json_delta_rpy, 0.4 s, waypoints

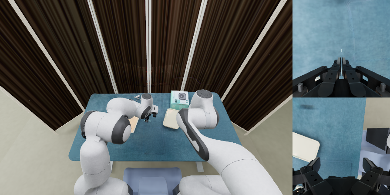R 335 -240 308, 2 0 -100, -100 -3 -2, 85. L 535 36 78, 3 1 -100, -99 11 -3, 3. Camera -84 12 1095, 65 2 -76, 0 -100 -3

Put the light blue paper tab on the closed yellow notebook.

{"left": {"position": {"x": -13.8, "y": 5.1, "z": 8.6}, "rotation": {"roll": -0.7, "pitch": 2.0, "yaw": -1.2}, "grip": 0.00}}
